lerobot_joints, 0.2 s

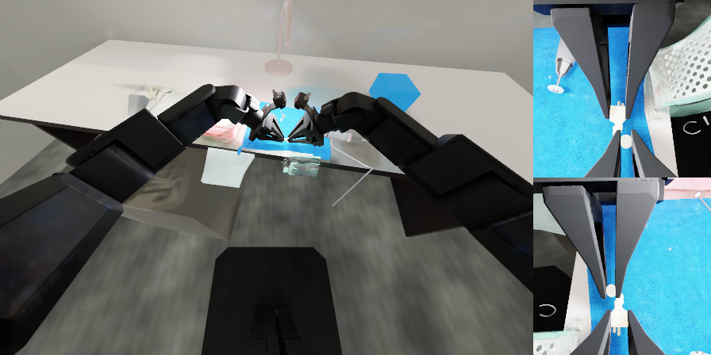R joints -47 33 50 -88 -61 40 55, 563 -55 32, 13 73 -67, 99 -17 1, 13. L joints 55 -22 -58 73 61 -58 -48, 562 -19 33, -10 -77 -63, -99 14 -1, 8. Torso joints 120. Base. Camera 219 25 376, 50 0 -86, 0 -100 0
{"right_j1.pos": -46.5, "right_j2.pos": 32.7, "right_j3.pos": 49.6, "right_j4.pos": -88.2, "right_j5.pos": -61.4, "right_j6.pos": 40.5, "right_j7.pos": 54.7, "right_grip.pos": 13, "left_j1.pos": 55.3, "left_j2.pos": -21.9, "left_j3.pos": -57.9, "left_j4.pos": 73.1, "left_j5.pos": 61.3, "left_j6.pos": -57.6, "left_j7.pos": -48.0, "left_grip.pos": 8, "t1.pos": 120.0, "forward.pos": 0.0, "left.pos": 0.0, "turn_left.pos": 0.0}

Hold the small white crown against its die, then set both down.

{"right_j1.pos": -46.2, "right_j2.pos": 32.6, "right_j3.pos": 49.8, "right_j4.pos": -87.7, "right_j5.pos": -60.8, "right_j6.pos": 40.8, "right_j7.pos": 53.9, "right_grip.pos": 8, "left_j1.pos": 54.7, "left_j2.pos": -21.7, "left_j3.pos": -57.9, "left_j4.pos": 72.6, "left_j5.pos": 61.0, "left_j6.pos": -57.5, "left_j7.pos": -48.0, "left_grip.pos": 4, "t1.pos": 120.0, "forward.pos": -0.2, "left.pos": 0.2, "turn_left.pos": 0.0}
